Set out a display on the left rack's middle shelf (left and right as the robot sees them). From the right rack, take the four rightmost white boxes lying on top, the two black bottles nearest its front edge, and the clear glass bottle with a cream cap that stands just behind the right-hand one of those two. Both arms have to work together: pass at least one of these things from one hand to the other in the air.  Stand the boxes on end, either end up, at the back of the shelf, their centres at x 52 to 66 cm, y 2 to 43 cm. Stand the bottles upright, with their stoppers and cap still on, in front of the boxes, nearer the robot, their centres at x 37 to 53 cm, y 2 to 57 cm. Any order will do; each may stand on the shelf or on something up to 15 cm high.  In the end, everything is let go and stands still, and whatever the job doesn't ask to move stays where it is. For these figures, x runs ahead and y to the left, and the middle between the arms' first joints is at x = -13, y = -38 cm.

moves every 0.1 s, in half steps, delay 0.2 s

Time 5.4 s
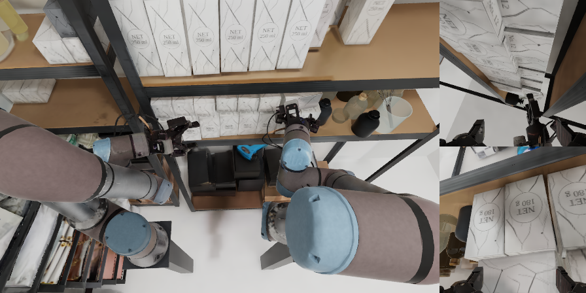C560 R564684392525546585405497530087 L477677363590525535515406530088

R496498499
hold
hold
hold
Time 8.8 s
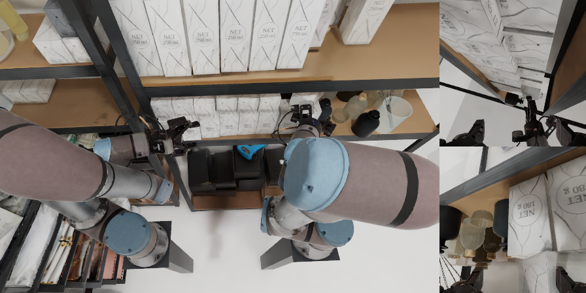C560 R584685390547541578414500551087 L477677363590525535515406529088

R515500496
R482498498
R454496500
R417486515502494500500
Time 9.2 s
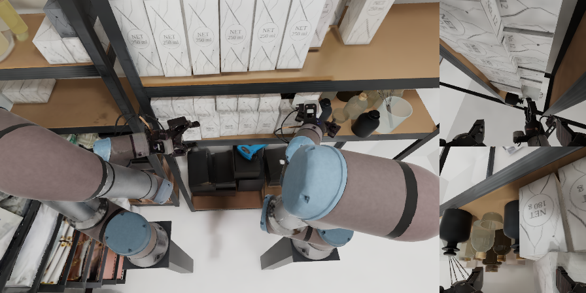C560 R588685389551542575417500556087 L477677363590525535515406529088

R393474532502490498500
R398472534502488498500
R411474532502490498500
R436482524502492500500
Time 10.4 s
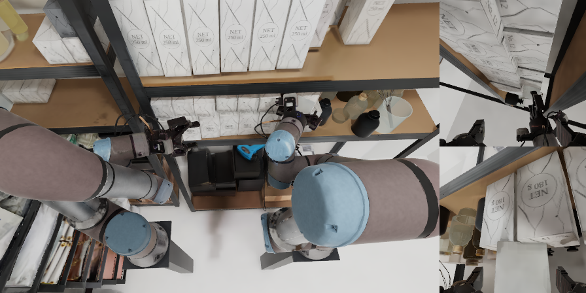C560 R570681394546541579414500551087 L477677363590525535515406529088

R497508508520494489500
R497512510529490482500
R497516510535488479500
R497516508535488481500
R497514506533488482500
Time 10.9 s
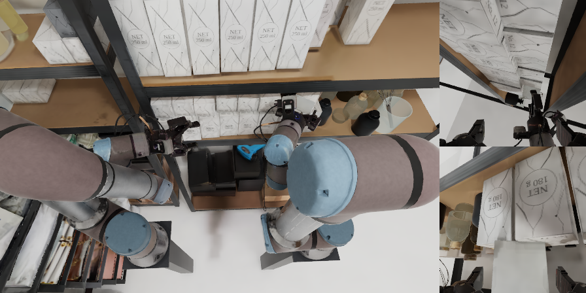C560 R569681395546533582413500549087 L477677363590525535515406529088

R498512502526492485500
R500508502517494490500
R510506514513496492500
R520504529511498493500
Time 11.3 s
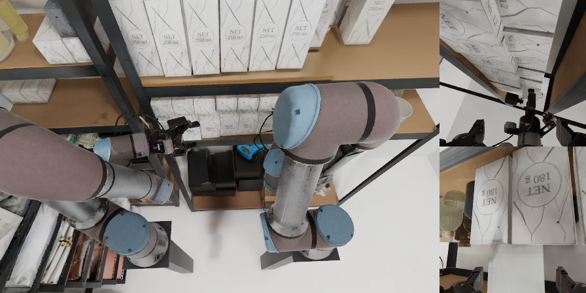C560 R569683396544518588411500545087 L477677363590525535515406529088

R530504545511498493500
R537502556513500494500
R537502556511500493500
R535502551511500493500
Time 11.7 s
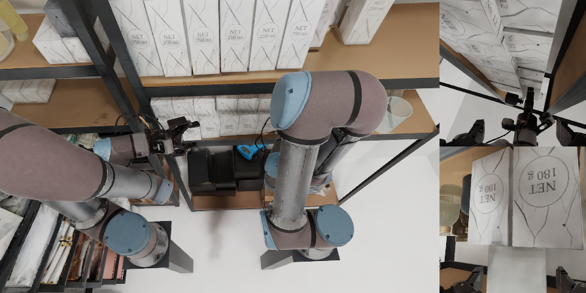C560 R571683399543512589410500544087 L477677363590525535515406529088

R527502538507500495500
R521502527505500497500
R514502516
R509502509
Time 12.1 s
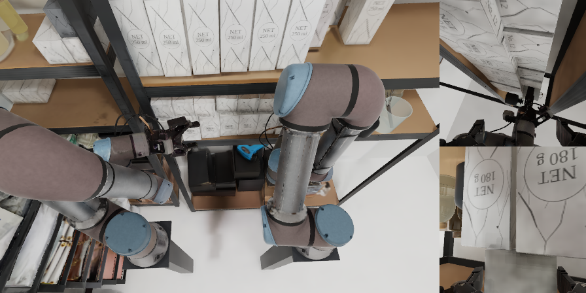C560 R575683405543507590410500544087 L477677363590525535515406529088

R515502496
R522502485502500498500
R523502481
R523502481
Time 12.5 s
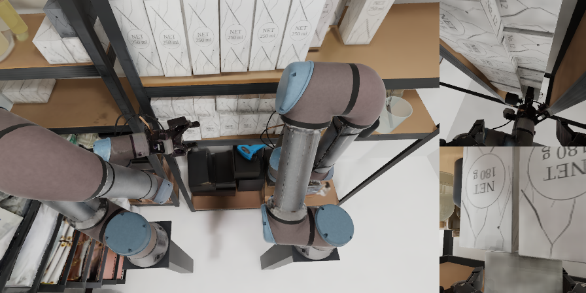C560 R576683407543506590410500543087 L477677363590525535515406529088

R516502488500500500472
R511502493500500500472
R507502495500500500472
R503502494
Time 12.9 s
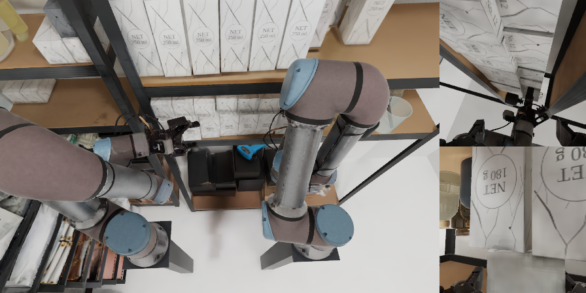C560 R578683405543505590410500543087 L477677363590525535515406529088

R501502496500502500482
R501502496500502500482
R496490485505502497482
R489478474511502493490
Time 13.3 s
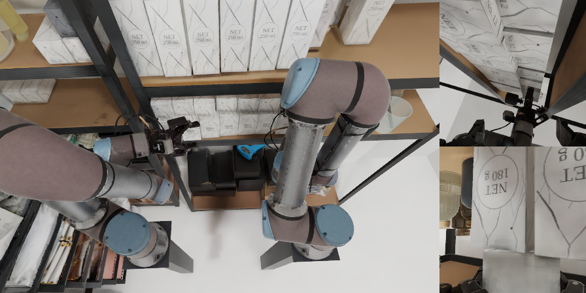C560 R579683405543505590410500543078 L477677363590525535515406529088

R473472444506508497490
R461468416500514502490
R438466376488516514490
R421460344479518523490
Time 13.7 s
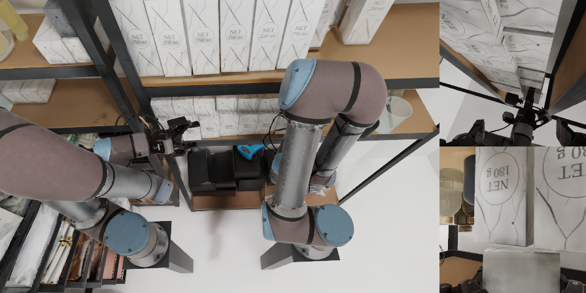C560 R577681402545502589411500545078 L477677363590525535515406529088

R397464326478508525490
R380468316481500524490
R358478325485484520490
R343486337490470517490
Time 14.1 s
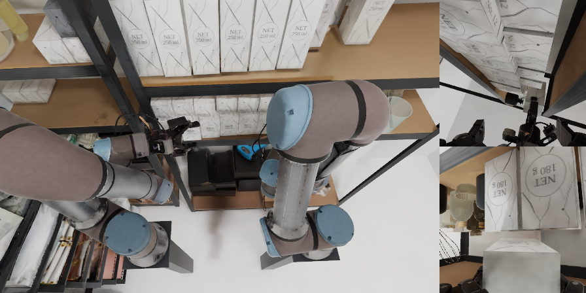C560 R568677386549512586414496550078 L477677363590525535515406529088

R320500372488448516490
R301512402486432516490
R286524438482422516490
R277532465480418515490
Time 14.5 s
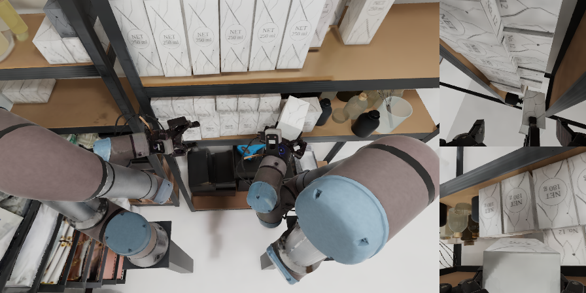C560 R549675367538521590409491541078 L477677363590525535515406529088

R274530481482430512490
R275524491484444510490
R295516496489460509490
R315512497491474507490
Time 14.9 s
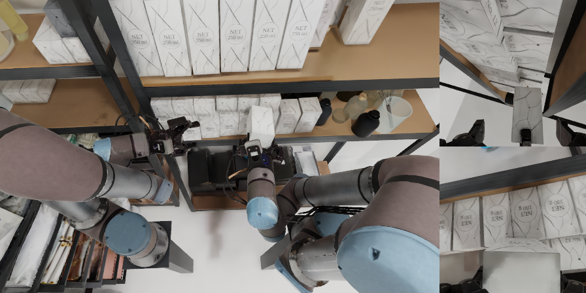C560 R523679362507529595401487511078 L477677363590525535515406529088

R353508498493486505490
R387506499495492503490
R423504500
R450502499
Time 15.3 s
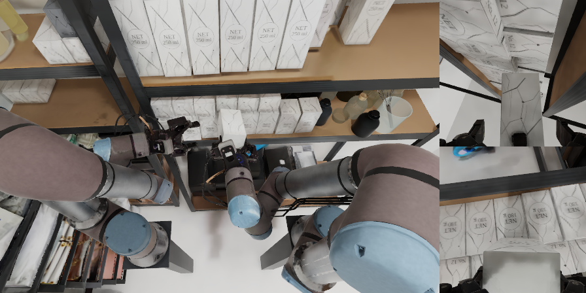C560 R500680362493534594401484498078 L477677363590525535515406529088

R472502500
R486500500
R494500501
hold
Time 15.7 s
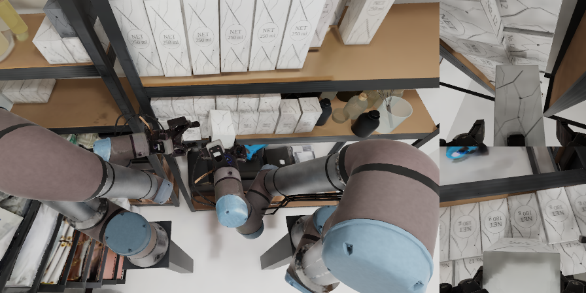C560 R493680362492534594401484497078 L477677363590525535515406529088

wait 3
L521506511
L541514522498496500500
L560518531
L574522536
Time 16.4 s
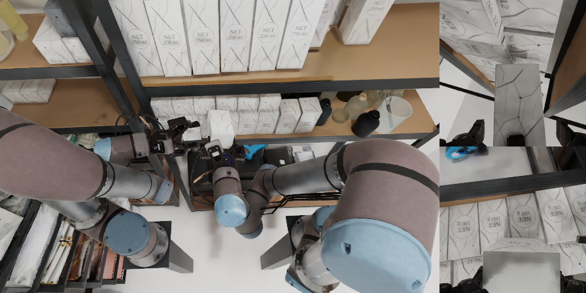C560 R492680362492534594401484497078 L477677364590525535515406530088

L574520532
L569520530
L554514521
L540510516
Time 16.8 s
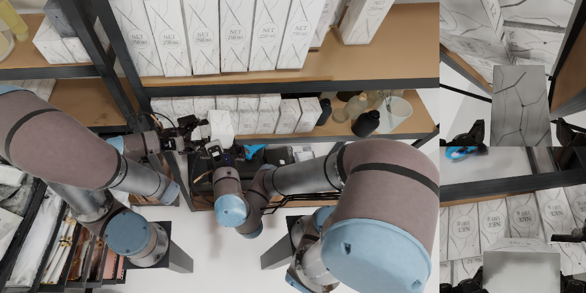C560 R492680362492534594401483497078 L485680368590526536515406531088

L525506509500500500472
L516502504500500500472
L508500501500500500472
hold
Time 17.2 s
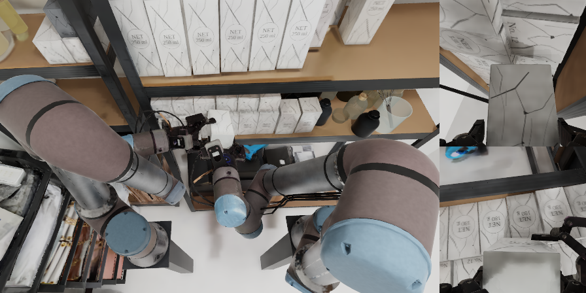C560 R492680362492534594401484497078 L490681370589526537514406531088

R498500498500500500514 L502500498500500500482
R498500498500500500509 L502500498500500500482
R498500498500500500509 L500498498500500500482
R499500496500500500509 L500498498
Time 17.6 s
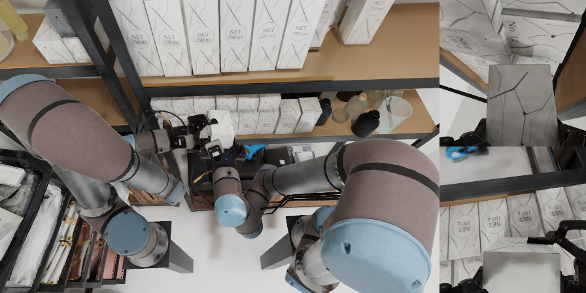C560 R493680362492534594401484498078 L491682370589526537514406531078

R500490472500500500505
R503482448
R508468414
R514460387
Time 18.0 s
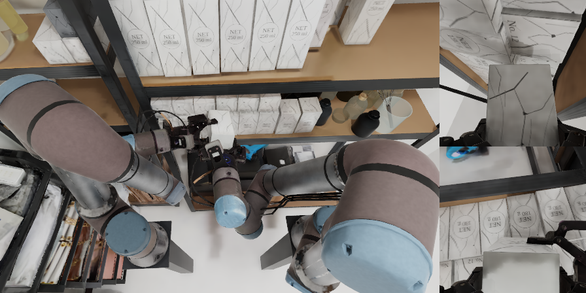C560 R492680361492534594401484498087 L491682370589526537515406531078

R534466400499502496500 L479500493488496498490
R556476419499504492500 L455500488476492497490
R598496463498508486500 L414500476455482492490
R635514498497510481500 L377500469435472487490
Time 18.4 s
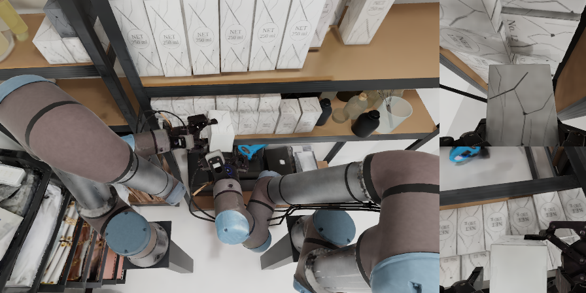C560 R494676350492535594401484498087 L490681370589526537514406532078

R666528543497516477500 L334500459416458480490
R687536576497520477500 L303500453403448475490
R685538610499522480500 L282502454395436469490
R677536633500524484500 L272502455394428465490
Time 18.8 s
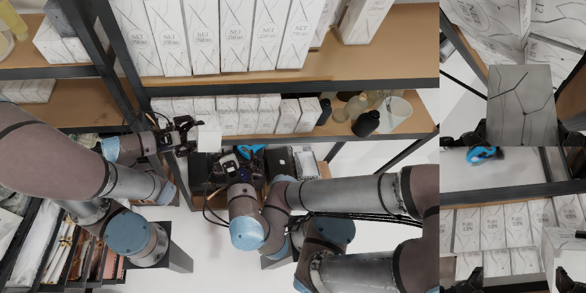C560 R508677348499536593400491502087 L477681366587531539506416554078

R665532652504526488500 L269504462399418460490
R657530665507526491500 L266506470403410454490
R653528666509526493500 L266510486412398450490
R651528666511524493500 L264512500421388445490
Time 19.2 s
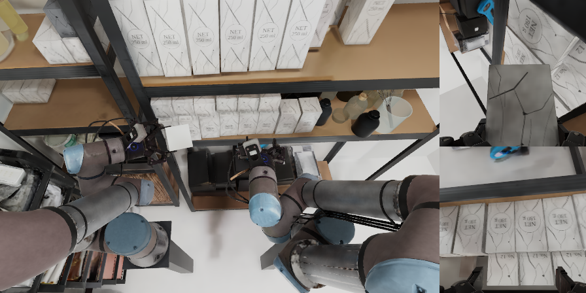C560 R529681364510536593401497512087 L450682362578540548477448582078

R640526642511520493500 L265518524437376443490
R629526621511514493500 L266524545450366441490
R602522597511510495500 L270528571467364445490
R580518582509506495500 L276528590479364451490
